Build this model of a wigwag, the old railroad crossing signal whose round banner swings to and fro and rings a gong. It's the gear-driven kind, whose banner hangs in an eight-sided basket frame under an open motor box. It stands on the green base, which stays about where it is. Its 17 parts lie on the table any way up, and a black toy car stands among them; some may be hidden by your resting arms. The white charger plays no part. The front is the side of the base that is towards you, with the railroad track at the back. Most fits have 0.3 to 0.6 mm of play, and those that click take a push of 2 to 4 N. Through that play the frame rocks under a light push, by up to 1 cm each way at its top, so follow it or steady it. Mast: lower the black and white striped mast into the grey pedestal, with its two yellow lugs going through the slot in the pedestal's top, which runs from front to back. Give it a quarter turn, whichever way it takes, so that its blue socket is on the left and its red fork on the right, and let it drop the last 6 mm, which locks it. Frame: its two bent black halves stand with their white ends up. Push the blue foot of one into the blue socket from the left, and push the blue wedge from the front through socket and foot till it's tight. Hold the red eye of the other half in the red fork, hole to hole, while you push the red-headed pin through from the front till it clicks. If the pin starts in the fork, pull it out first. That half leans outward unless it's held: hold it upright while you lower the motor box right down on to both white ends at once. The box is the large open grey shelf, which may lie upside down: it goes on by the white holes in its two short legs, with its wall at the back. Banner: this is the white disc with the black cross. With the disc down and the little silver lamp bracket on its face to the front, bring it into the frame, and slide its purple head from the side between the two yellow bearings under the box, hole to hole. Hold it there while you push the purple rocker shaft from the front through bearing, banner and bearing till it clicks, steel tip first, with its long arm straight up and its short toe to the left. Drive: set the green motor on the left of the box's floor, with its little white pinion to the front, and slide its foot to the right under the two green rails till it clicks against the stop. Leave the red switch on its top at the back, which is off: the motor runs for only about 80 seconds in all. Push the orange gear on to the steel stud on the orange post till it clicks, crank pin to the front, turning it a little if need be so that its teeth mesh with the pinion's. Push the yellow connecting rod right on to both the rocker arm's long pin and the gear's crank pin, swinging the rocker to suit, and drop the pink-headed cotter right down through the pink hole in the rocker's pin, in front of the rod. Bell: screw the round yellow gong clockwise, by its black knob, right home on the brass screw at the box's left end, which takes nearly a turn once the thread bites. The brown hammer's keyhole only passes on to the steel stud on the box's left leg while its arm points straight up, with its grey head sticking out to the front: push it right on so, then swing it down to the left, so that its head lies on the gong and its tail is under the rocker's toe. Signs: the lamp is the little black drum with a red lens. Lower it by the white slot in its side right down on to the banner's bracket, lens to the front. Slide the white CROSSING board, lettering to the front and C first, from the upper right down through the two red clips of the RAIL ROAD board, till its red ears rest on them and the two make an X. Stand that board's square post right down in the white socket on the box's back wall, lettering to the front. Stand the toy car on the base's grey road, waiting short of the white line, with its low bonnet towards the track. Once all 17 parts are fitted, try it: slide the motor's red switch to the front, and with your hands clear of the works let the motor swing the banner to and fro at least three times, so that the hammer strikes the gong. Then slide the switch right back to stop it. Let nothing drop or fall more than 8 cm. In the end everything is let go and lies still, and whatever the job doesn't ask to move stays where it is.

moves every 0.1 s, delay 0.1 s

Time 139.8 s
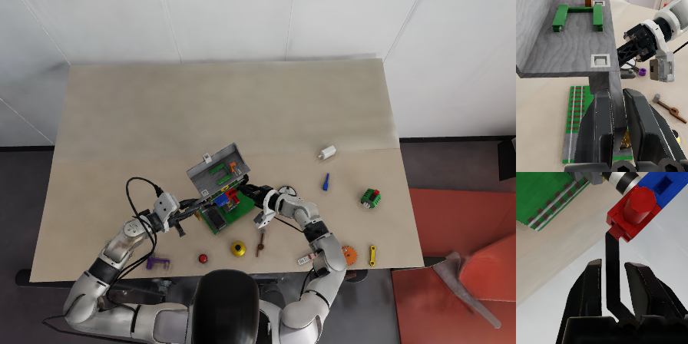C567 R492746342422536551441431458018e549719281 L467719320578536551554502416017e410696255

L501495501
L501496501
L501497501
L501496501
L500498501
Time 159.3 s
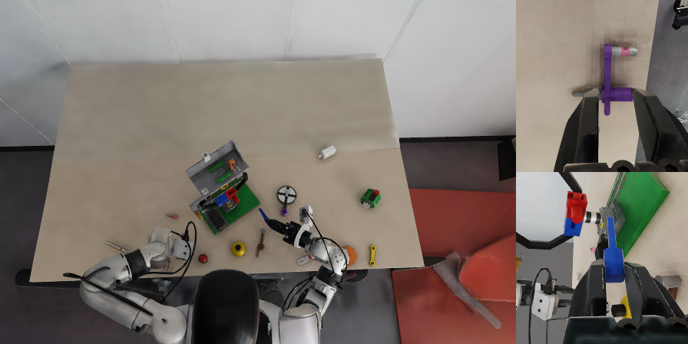C567 R508749316415526546531595503014e541743257 L431760289477596487490484402024e417695267

R472493495496494516490
R477495498497495512490
R478496500497496511490e498500503
R476496501497495511490e498499504
R483498500497497508490
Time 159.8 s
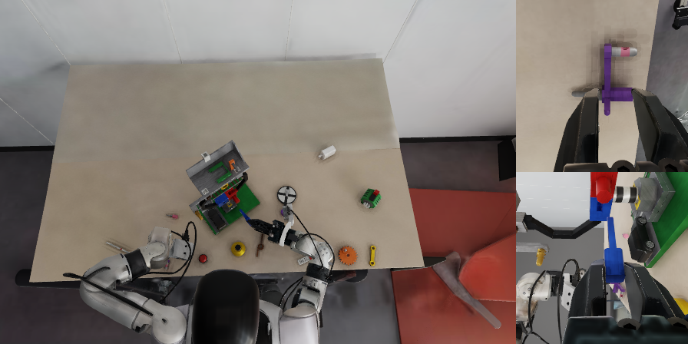C567 R495747315407509537511599501014e538744258 L431760289477596487490484402024e417695267

R487497502498498506490
R489498503499499505490
R490498505499499504490
R491498504499499504490
R492498503499499504490
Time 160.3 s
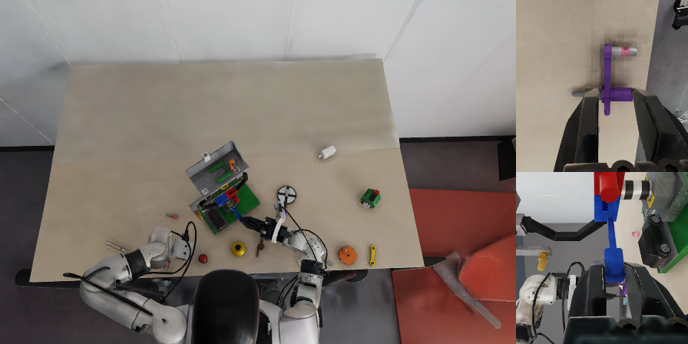C567 R490747317406505534505600500014e537743261 L431760289477596486490484402024e417695267

R493498503499499504490
R493498503499499504490
R493498502499499503490
R496499501499500503490
R498498500
